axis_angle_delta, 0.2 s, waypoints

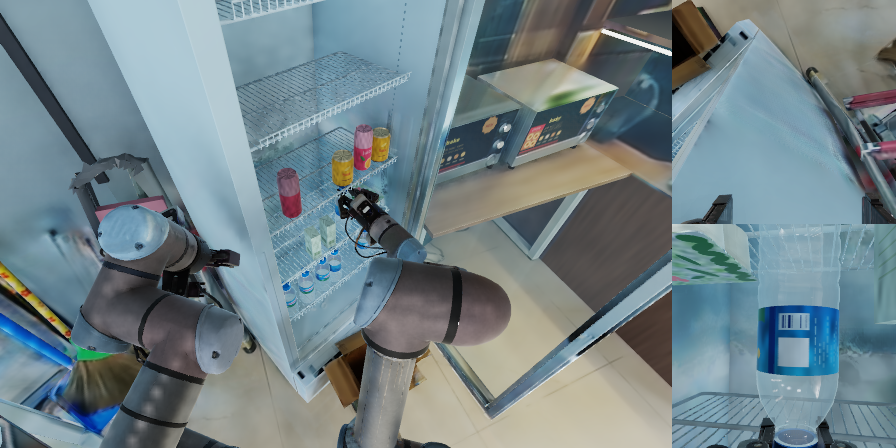R 681 -42 1010, 84 54 -1, -54 84 0, 30. L 373 268 1071, 48 1 -88, 2 100 2, 87. Camera -71 -9 1666, 68 -1 -73, -2 -100 -1

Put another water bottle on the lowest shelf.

right position: -0.1 -0.1 0.6; rotation: -0.50 -0.87 0.01 0.4; gripper: 0.0
